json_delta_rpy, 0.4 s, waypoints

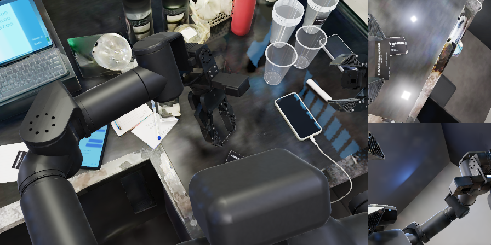R 303 -273 372, -6 93 37, -78 19 -60, 68. L 359 -88 127, -48 -26 -84, -62 77 11, 54. Camera -27 110 981, 46 -11 -88, -23 -97 0

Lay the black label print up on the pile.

{"right": {"position": {"x": -0.5, "y": 0.6, "z": -0.7}, "rotation": {"roll": 0.0, "pitch": 0.1, "yaw": 0.1}}, "left": {"position": {"x": -7.0, "y": -16.8, "z": -26.0}, "rotation": {"roll": 1.0, "pitch": -17.0, "yaw": -20.0}, "grip": 0.44}}
